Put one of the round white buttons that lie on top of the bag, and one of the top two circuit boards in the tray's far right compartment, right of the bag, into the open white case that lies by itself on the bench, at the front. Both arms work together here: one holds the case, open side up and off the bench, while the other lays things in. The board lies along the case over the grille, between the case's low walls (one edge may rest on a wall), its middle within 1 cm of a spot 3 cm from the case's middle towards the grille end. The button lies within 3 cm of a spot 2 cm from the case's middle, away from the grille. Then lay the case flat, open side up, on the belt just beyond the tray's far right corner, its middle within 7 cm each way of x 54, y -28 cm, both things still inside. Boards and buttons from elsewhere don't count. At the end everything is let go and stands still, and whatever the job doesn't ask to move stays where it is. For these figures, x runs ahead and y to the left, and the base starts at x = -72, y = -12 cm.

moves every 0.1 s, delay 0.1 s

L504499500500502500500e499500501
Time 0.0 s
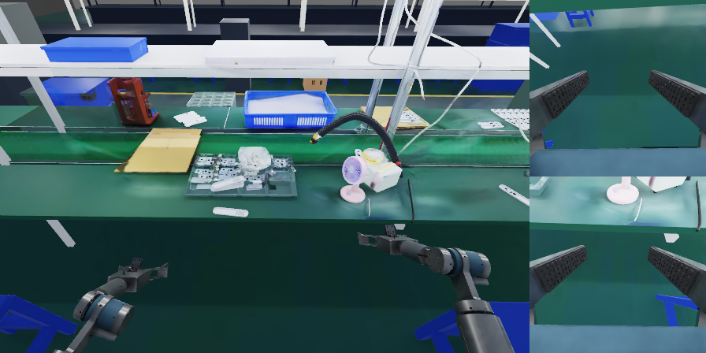C539 R598688398499568573600500501093e603639255 L400706379498570571600504499093e396642236 E500539

R500498501 L515495501499506501500e494500504
R500498501 L532492500498512501500e489499508
L549488496497519501500e485498511
L564485489497525501500e482497513
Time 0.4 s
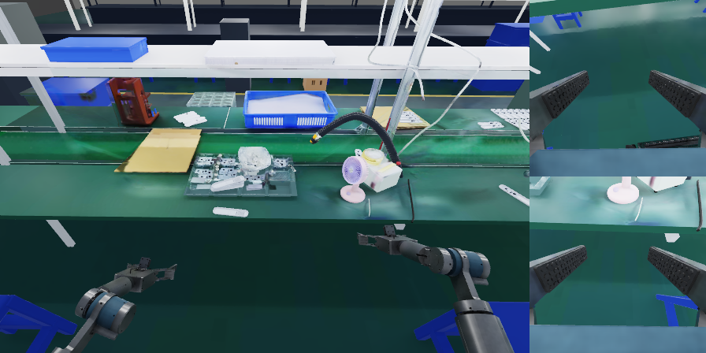C539 R598688398499568573600500501093e603639255 L411704378507572569599504485093e394642238 E500539

L576484478496530502500e479496515
L583484464496535502500e477495517
L586484447496539502500e476493517
L583484431496542502500e476492517
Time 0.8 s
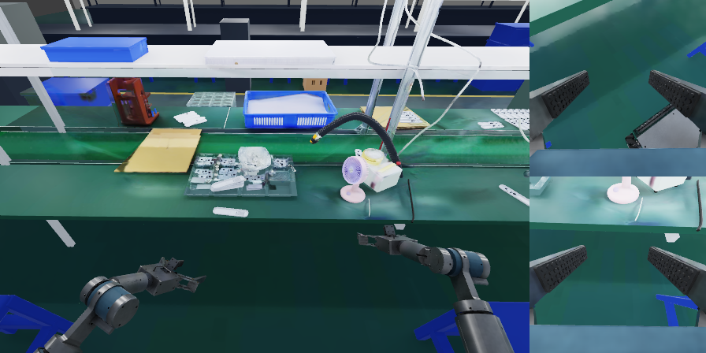C539 R598688398499568573600500501093e603639255 L445698365536576555580504441093e385640244 E500539

L574485417497543501500e476491516
L561485408497542500500e477491514
L546486405497541500500e480491514
L532486410498537499500e483491513
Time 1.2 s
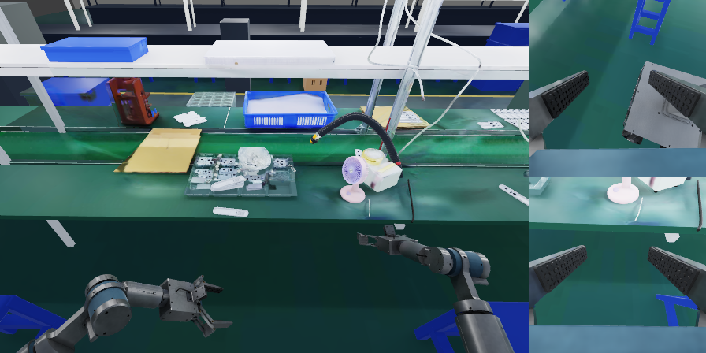C539 R598688398499568573600500501093e603639255 L476691330560577520529502404093e376637250 E500539

L519487421498530499500e485492510
L508490440499523499500e489494507
L502494465499513500500e493496504
L499499487499504501500e497498502
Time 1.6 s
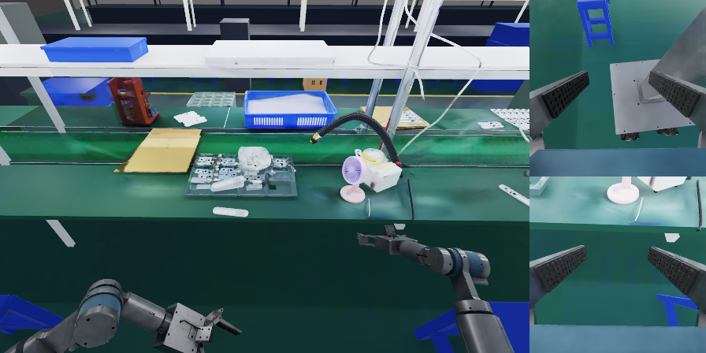C539 R598688398499568573600500501093e603639255 L484686300565576492489500401093e371634254 E500539

L497501499
L497501501
L498500501
L497501501
L497501501
hold
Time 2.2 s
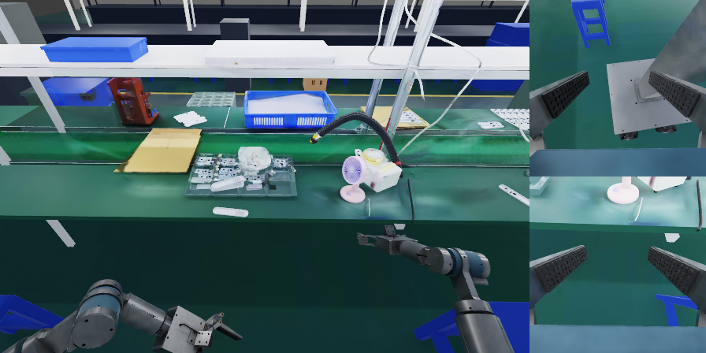C539 R598688398499568573600500501093e603639256 L484685298565576491487499401093e371634254 E500539

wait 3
R496502499499500500500e498500502
R485505498495499502500e493499509
R471508495491499503500e487497519
R459507492487499503500e481494527
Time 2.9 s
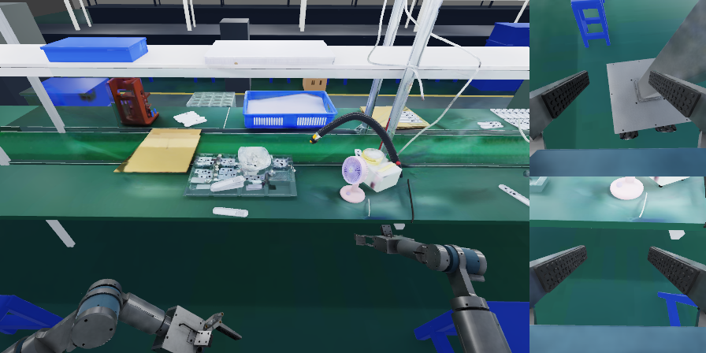C539 R593689397498572569600502501093e601639258 L484685298564576491487499401093e371634254 E500539

R451504488484498503500e476491533
R447498483483498503500e472487536
R448493478482499501500e470484536
R452486474482500499500e470481536
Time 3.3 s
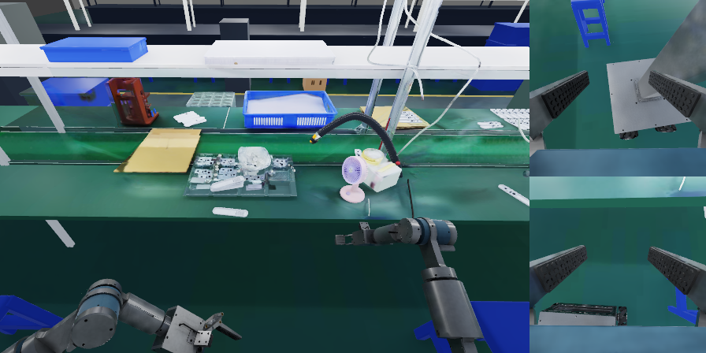C539 R573691390493586550600507502093e591634271 L484685298564576491487499401093e371634254 E500539

R459479472483500498500e472479533
R467477471485500497500e474479528
R475477474488501496500e478481522
R482480479491501497500e483485517
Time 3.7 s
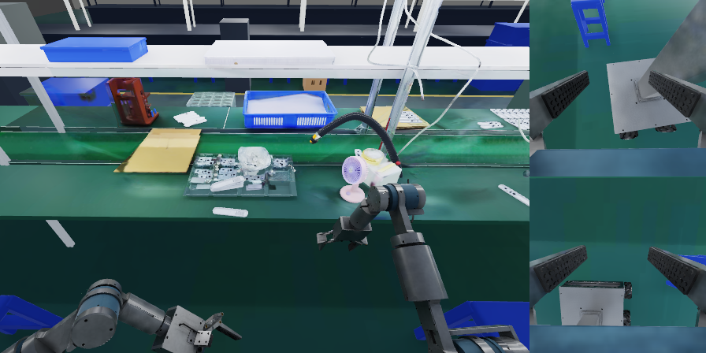C539 R558683378497596528600503500093e580627284 L484685298564576491487499401093e371634254 E500539

R490487488495500498500e490491510
R497495495e496496504
hold
hold
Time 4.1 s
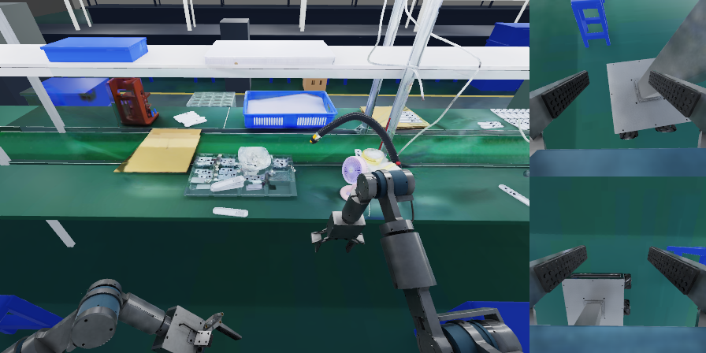C539 R554679374500598522600501499093e576623287 L484685298564576491487499401093e371634254 E500539

hold
hold
R500500500500500500460 L500500500500500500460
R499500501500500500460 L500500500500500500460
R499501500500500500465 L500500500500500500471
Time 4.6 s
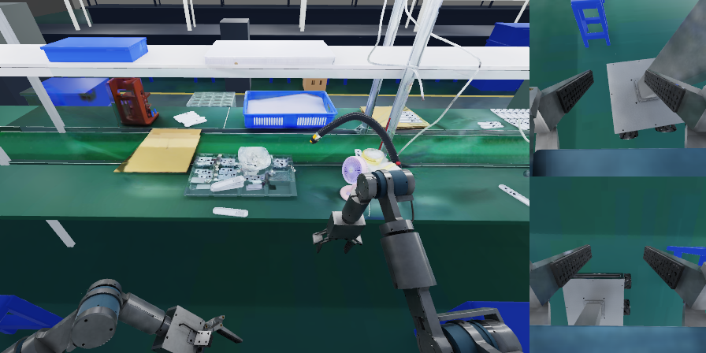C539 R554679374500598522600501499073e576623287 L484685298564576491487499401073e371634254 E500539

R500500500500500500485 L500501500500500500491
hold
hold
hold
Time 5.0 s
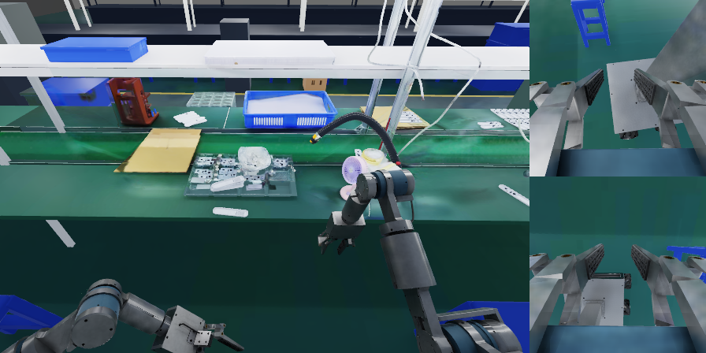C539 R554679374500598522600501499046e576623288 L484685298564576491487499401052e371634255 E500539

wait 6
B505501500
B510502500
B515503500
B518504500
B519505500
B519506500
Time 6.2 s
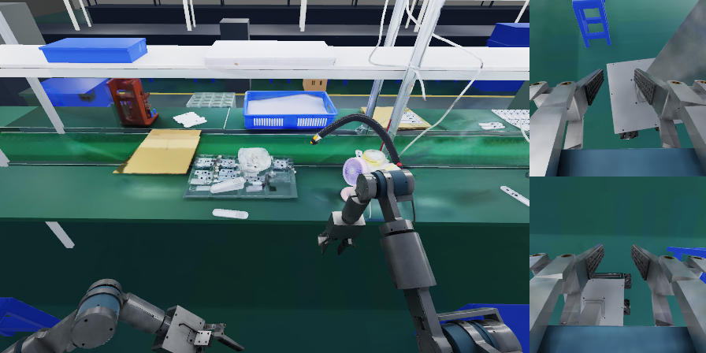C539 R555680374500598522600501498046e575625288 L483687299564576490486499401052e370635257 E500539

B519506500
B518506500
B518506500
B518506500
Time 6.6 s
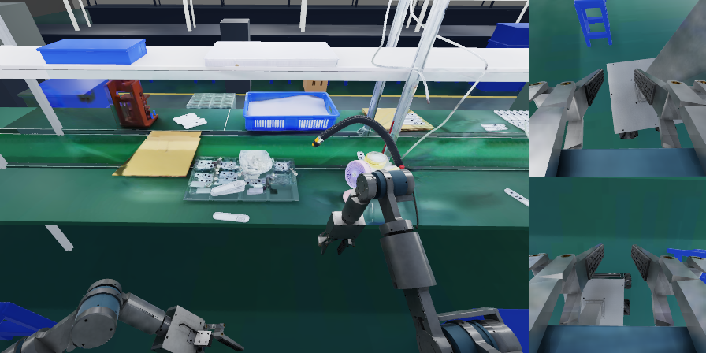C539 R557680372500598522600501499046e579624286 L487686296564576491487499401052e374635252 E500539

B519506500
B519506500
B519505500
B519505500
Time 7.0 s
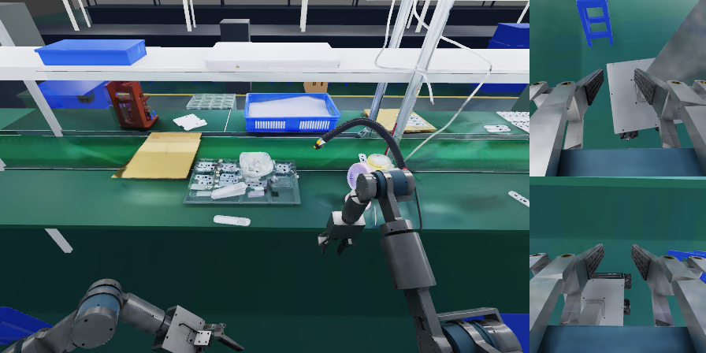C539 R550679372500598522600501499046e572624286 L480686296564576491487499401052e367634252 E500539

B519505500
B519506500
B519506500
B519506500
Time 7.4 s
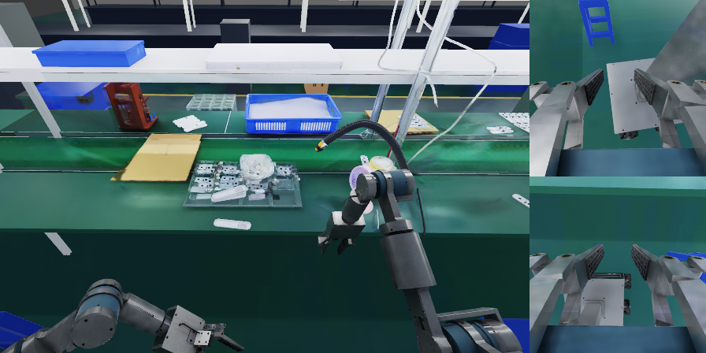C539 R554681373500598522600501499046e575626287 L483688298564576491487499401052e370636254 E500539

B519506500
B519506500
B519506500
B518505500
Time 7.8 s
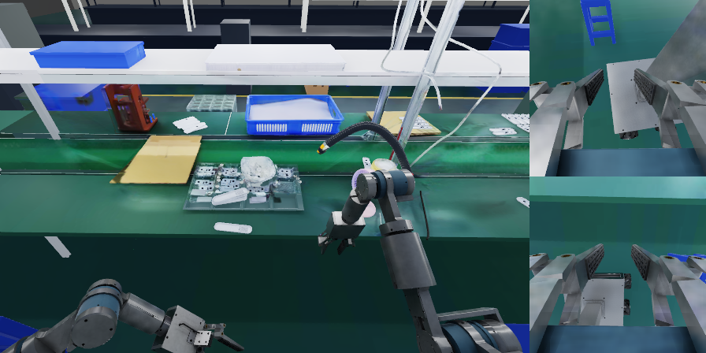C539 R552684375500598522600501499046e574629289 L482691300564576491487499401052e369639256 E500539

B518505500
B518505500
B519506500
B519506500
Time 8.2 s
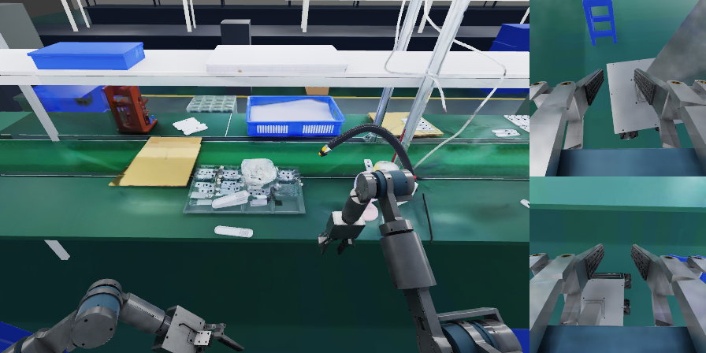C539 R555683379499598522600501500046e578628294 L486690303564576492488499401052e373639258 E500539

B519506500
B519506500
B519506500
B519505500
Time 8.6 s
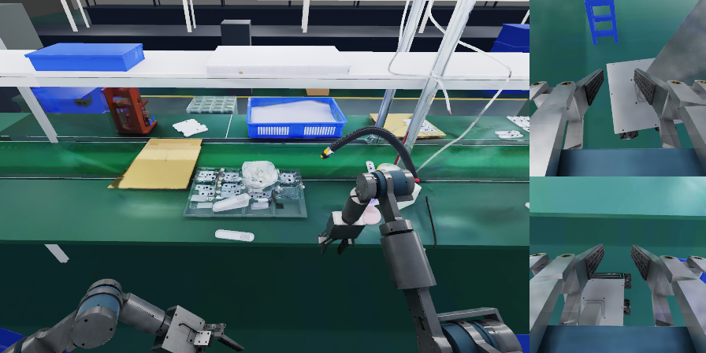C539 R555680372499598522600501500046e577624286 L485687296564576491487499401052e373635252 E500539

B519505500
B519505500
B519506500
B518506500
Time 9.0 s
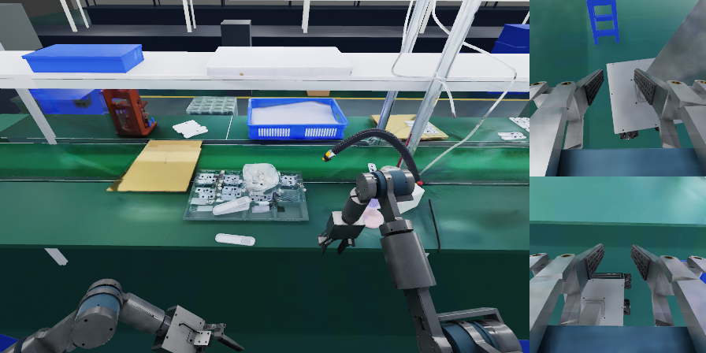C539 R556680374499598522600501500046e579624288 L487687298564576491488499401052e374635253 E500539

B518506500
B518506500
B519506500
B519506500
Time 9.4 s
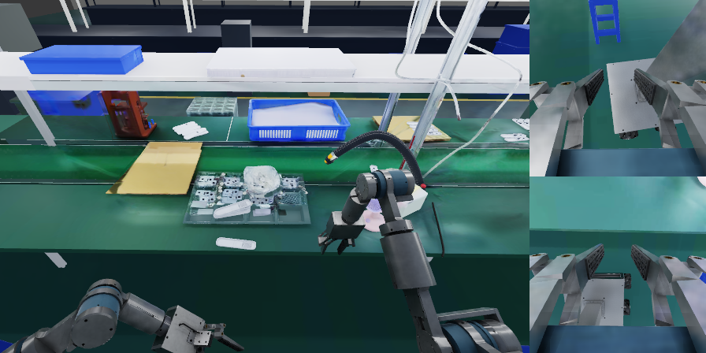C539 R550681375500598522600501500046e572625289 L480688299564576491487499401052e367636255 E500539

B519505500
B519505500
B519505500
B519506500
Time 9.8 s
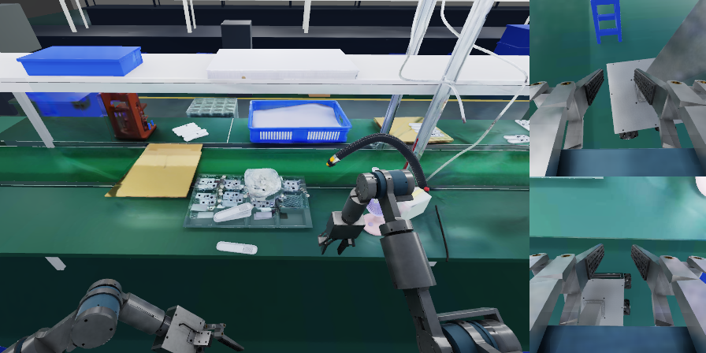C538 R555678375500598522600501499046e577622289 L485685300564576491487499401052e372633255 E500539

B519506500
B519506500
B519506500
B518505500
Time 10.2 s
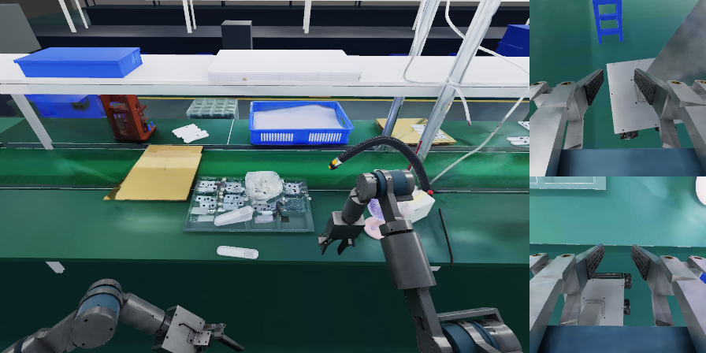C539 R551678374500598522600501500046e573623288 L481685298564576491487499401052e368634254 E500539

B518505500
B518505500
B519506500
B519506500
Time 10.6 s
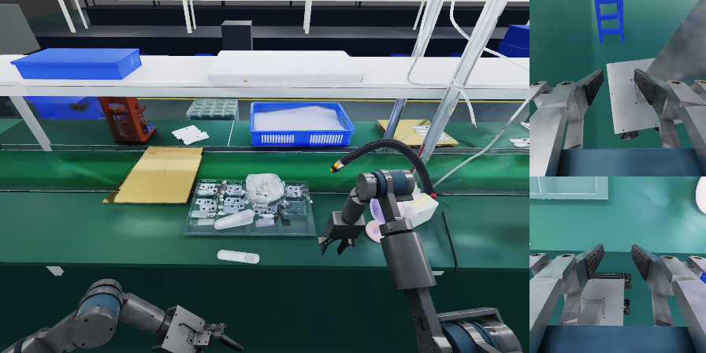C541 R558688370500598522600501499046e580633284 L488695294564576491487499401052e375643250 E500539

B519506500
B519506500
B519506500
B519506500
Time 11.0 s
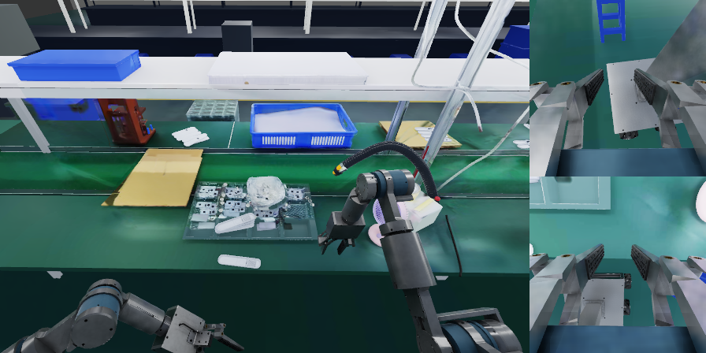C539 R556680375500598522600501499046e578625289 L486687299564576491487499401052e373636255 E500539

B519506500
B519505500
B519505500
B518505500
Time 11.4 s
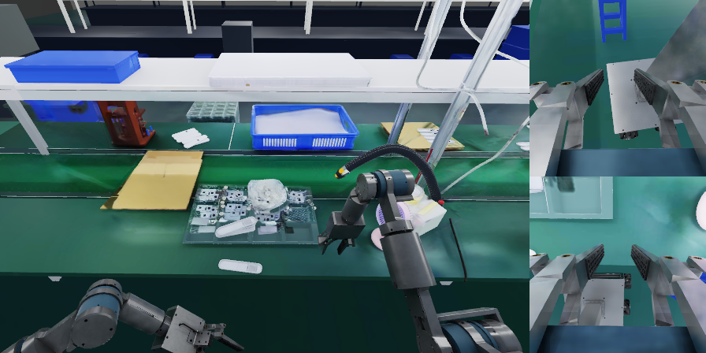C539 R554680374500598522600501499046e575625288 L483687299564576491487499401052e370635255 E500539

B518506500
B518506500
B519506500
B519506500
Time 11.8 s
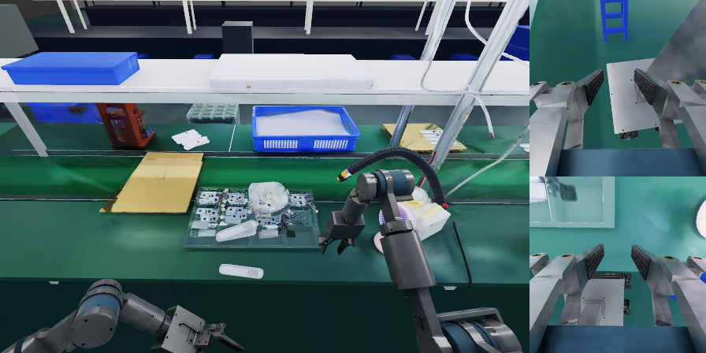C539 R556679378500598522600501498046e577624292 L485686303564576490486499401052e372635260 E500539

B519505500
B519505500
B519505500
B519506500
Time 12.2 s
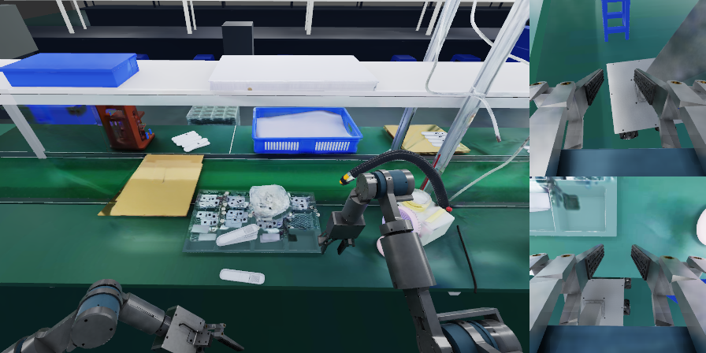C539 R554680375500598522600501499046e576625289 L484687299564576491487499401052e371635255 E500539

B519506500
B519506500
B519506500
B519506500
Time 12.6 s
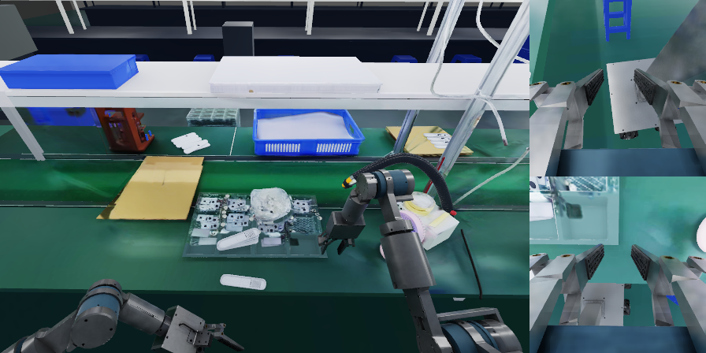C539 R559680373500598522600501500046e581624287 L489686297564576491487499401052e376635252 E500539

B518506500
B518506500
B518505500
B519505500
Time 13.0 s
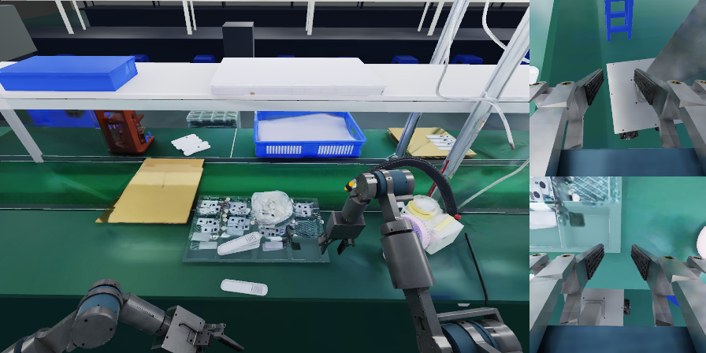C540 R556683372500598522600501498046e577628286 L485690298564576490485499401052e372639255 E500539

B519505500
B519506500
B519506500
B519506500
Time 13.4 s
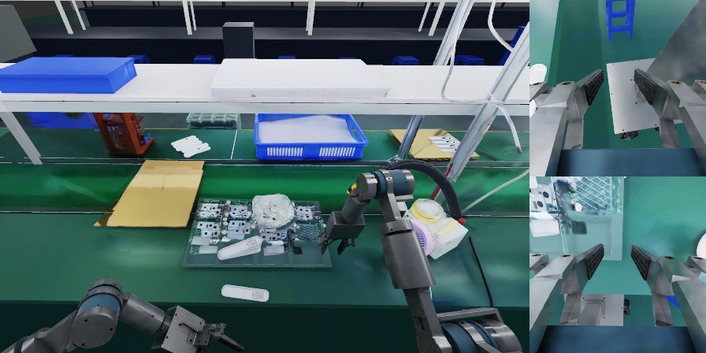C539 R555681373500598522600501499046e577625287 L484688298564576491487499401052e372636254 E500539

B519506500
B519505500
B519505500
B519505500
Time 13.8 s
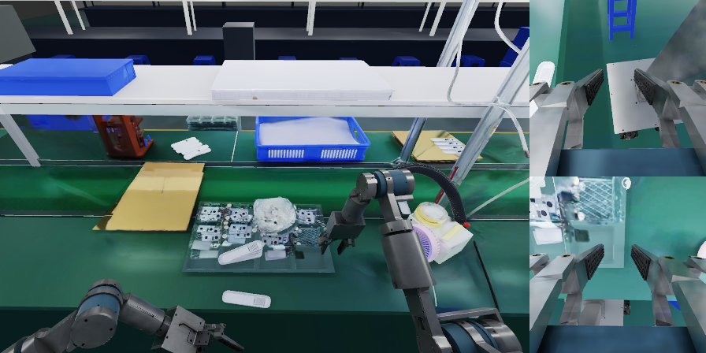C538 R557679373499598522600501500046e579624287 L487686297564576492488499401052e375635252 E500539

B518506500
B518506500
B518506500
B519506500
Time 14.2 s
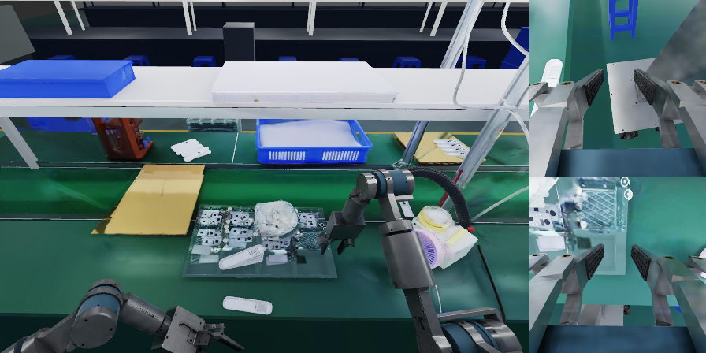C539 R554681373500598522600501499046e575625287 L483687298564576491486499401052e370636254 E500539

B519506500
B519505500
B519505500
B519505500
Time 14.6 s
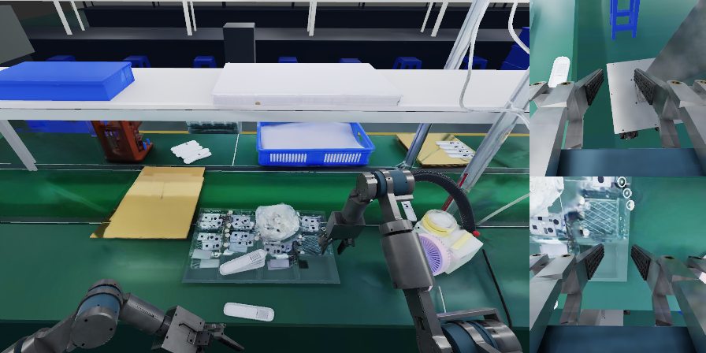C539 R555674374500598522600501500046e577619288 L485681299564576491487499401052e372629254 E500539

B519506500
B519506500
B519506500
B519506500
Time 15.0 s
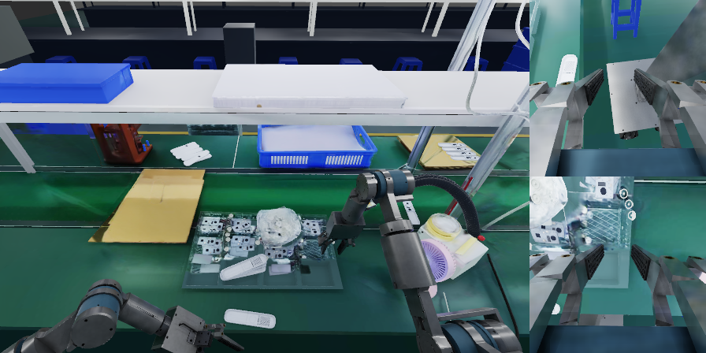C539 R553679375499598522600501500046e575624289 L483686299564576491488499401052e371635254 E500539

B518506500
B518506500
B518505500
B519505500
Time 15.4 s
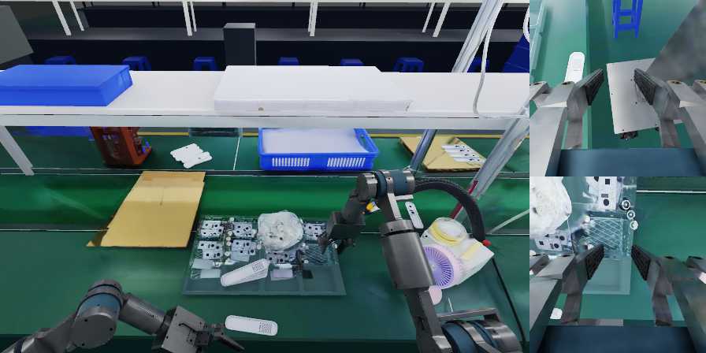C539 R557683371500598522600501499046e579627285 L487690296564576491486499401052e374638252 E500539

B519505500
B519506500
B519506500
B519506500
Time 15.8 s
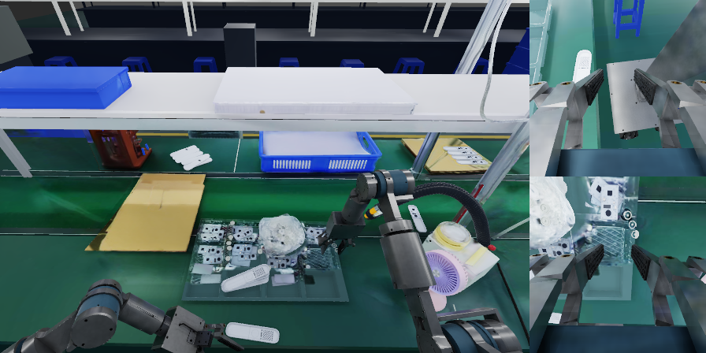C539 R555680371500598522600501500046e577624285 L485687295564576491487499401052e372635251 E500539

B519506500
B519505500
B519505500
B518505500
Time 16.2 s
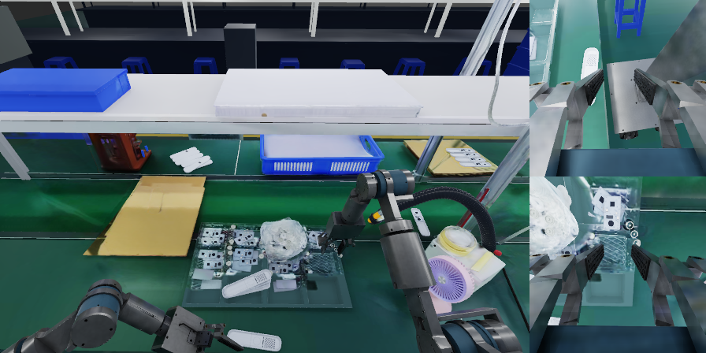C539 R557684375500598522600501499046e578629289 L486691300564576491486499401052e373639256 E500539

B518506500
B518506500
B519506500
B519506500
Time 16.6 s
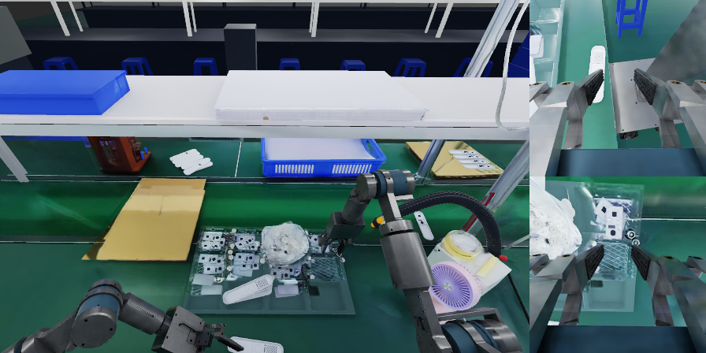C539 R553681374500598522600501498046e574625287 L482688299564576490485499401052e368636257 E500539

B519506500
B519506500
B519505500
B514504500
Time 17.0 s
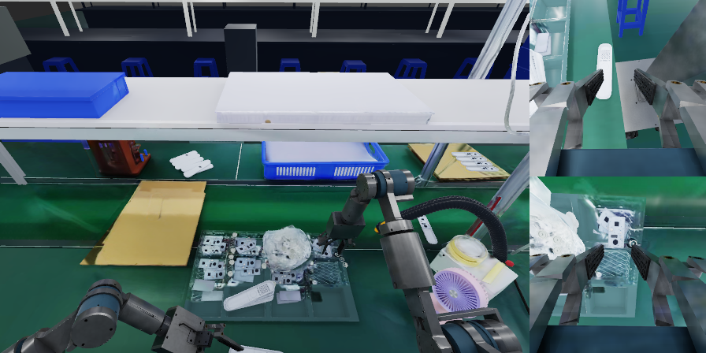C539 R554682374499598522600501500046e576627287 L484689298564576491487499401052e372638253 E500539

B509503500
B504502500
hold
hold
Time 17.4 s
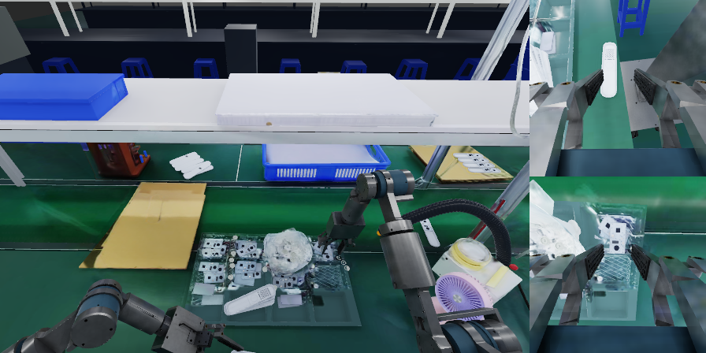C539 R556679371500598522600501498046e576624285 L484686297564576490485499401052e371634255 E500539

hold
R500503503 L500502502
R500505506 L499504504
R500505506500501499500 L499505505
R499504505 L500504505
R499503505 L500504504
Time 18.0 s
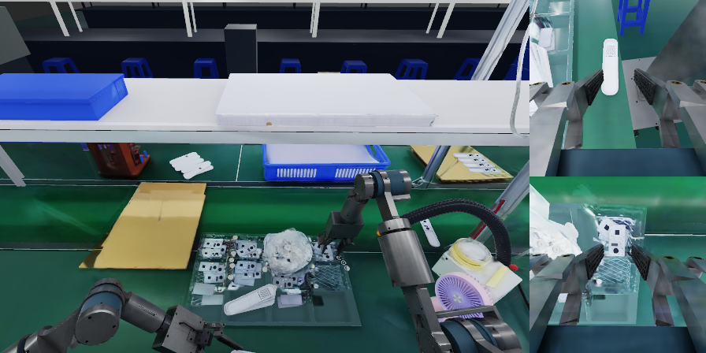C539 R556681373501598521600500497046e576623286 L483688298564577490485499401052e371634255 E500539

R500503505 L499504504
R500503504 L499503503e495497503
R500502503 L500502502e494497504
R500502503e505498504 L499503503
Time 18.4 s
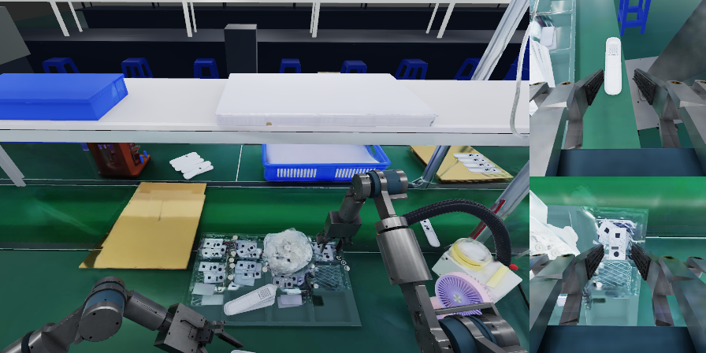C539 R556682375501598521600500497046e576622287 L484689300564576490485499401052e370634256 E500539

R500503503500501499500e506498505 L499503503
R500503503 L500502503
R499502503 L500502503501500499500
R500502503 L500503502
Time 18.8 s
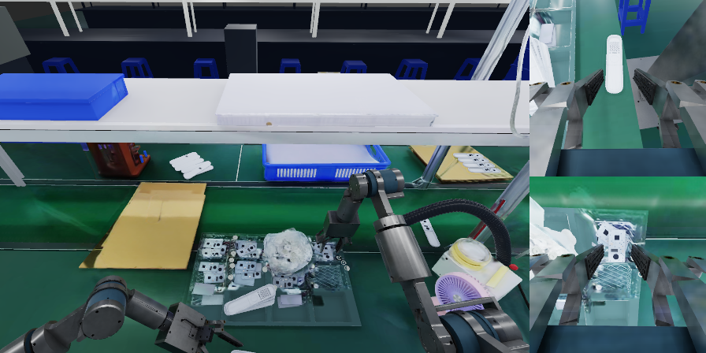C539 R556683376502598521600498496046e577622288 L483690301564576490485500401052e370633257 E500539

R500503503 L500503502
R500503503 L499503503
R500502504 L499502503e496497506
R499502504 L500502502e496497506
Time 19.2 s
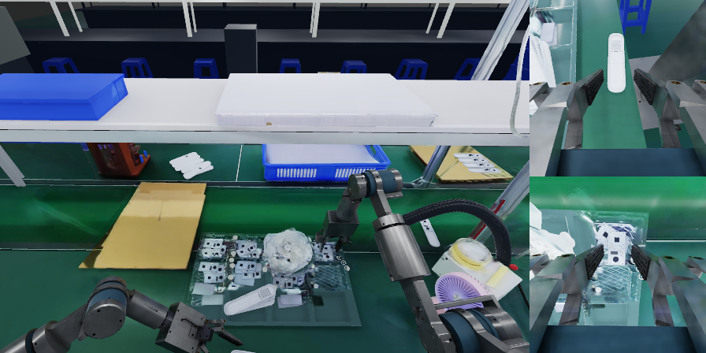C539 R556684377503598521600498496046e577621288 L483691302564576490485500401052e369633257 E500539

R499503503500501499500 L499503502
R500502502 L500502501
hold
hold
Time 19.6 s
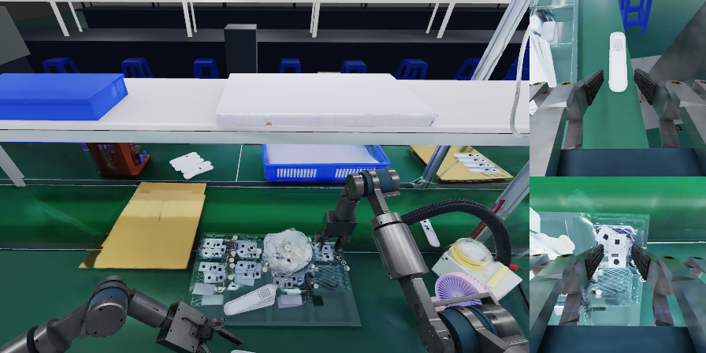C539 R556685378503598521600498495046e577620289 L483692302564576490485500401052e369632258 E500539

hold
R500503500 L500503500
R500505500 L500506501
R499507500 L500507501
R499507501 L501507501
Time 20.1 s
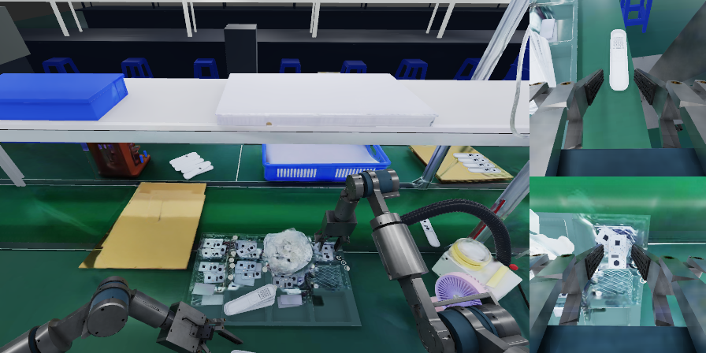C539 R556686379503598522600498495046e577621289 L483693303564576491485500401052e369632258 E500539

R500507501 L501507500
R500507501 L501506500
R500504500500499500474 L501504500500500500463
R500501500500499501474 L500501500500500500463
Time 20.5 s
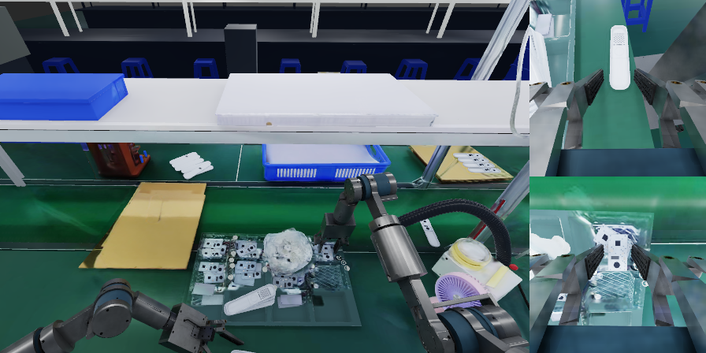C539 R556689379503598522600498495042e577621289 L483696303564576491485500401047e369633258 E500539

R500500500500500501483 L500500500500500500475
R500500500500500500493 L500500499500500500481
R500501500499500500493 L500500499500500500481
R500501500500500500493 L500501499500500500481
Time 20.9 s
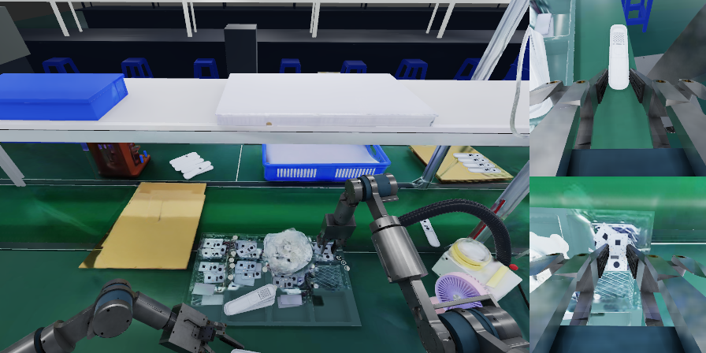C539 R556689379503598521600498496028e577621288 L483696303564576491485500401035e369633258 E500539

R500495499 L500495501
R499489498 L500489502
R499486498 L500486503e495495509
R500486498 L500486503e495494510
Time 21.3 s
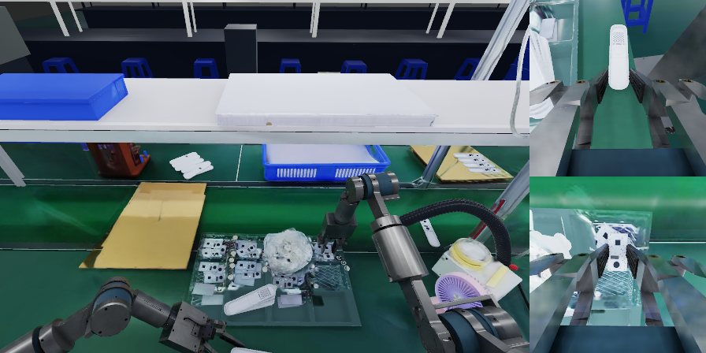C539 R556687378503598521600498496028e577621289 L484693304565576491486500401035e369633259 E500539

R500487498 L499486503
R500488499e504497506 L500488502
R500488499e505496506 L500489502
R500487498 L500488502
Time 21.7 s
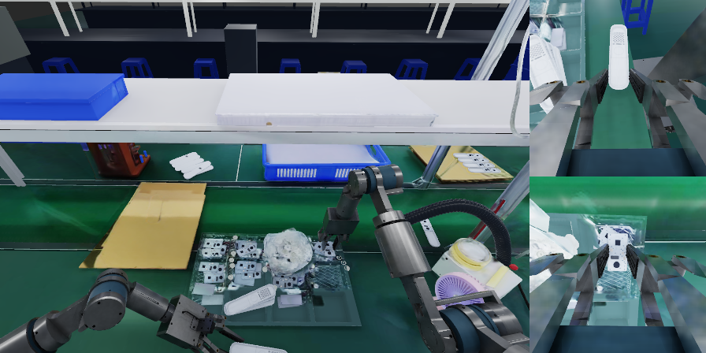C539 R556681377503598521600498496029e578620290 L484688305565576491485500401035e368631262 E500539

R500493499 L500492501
L500498500
hold
hold
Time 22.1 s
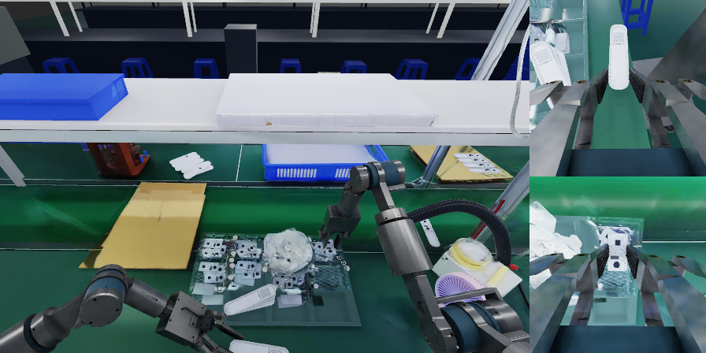C539 R556678377503598522600498496029e578620290 L484685305565576491485500401035e368630264 E500539

R499499498500498500490 L503498505
R499498495500496500490 L506496510
R500499494500496500490 L506495510500501500490
R500499494500495500490 L507495509
R500499494500495500490 L508495510500502500490
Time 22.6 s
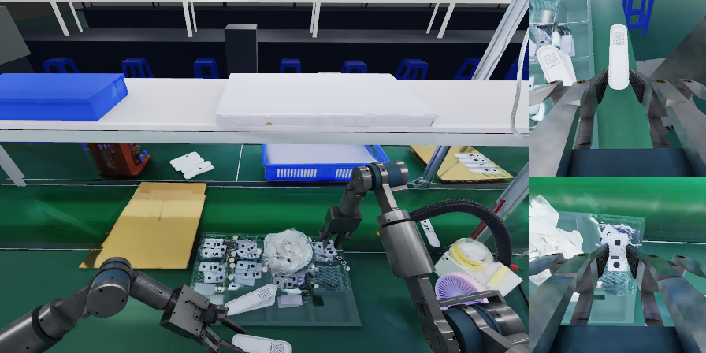C539 R556677375502598522600498501029e579621289 L486683308565576490485500401035e370630267 E500539

R499499494500495501490 L508495511
R499498494500495501490 L508495512
R500498494501495500490 L508495511
R500499494501495500490 L508495511500501499490e505494515
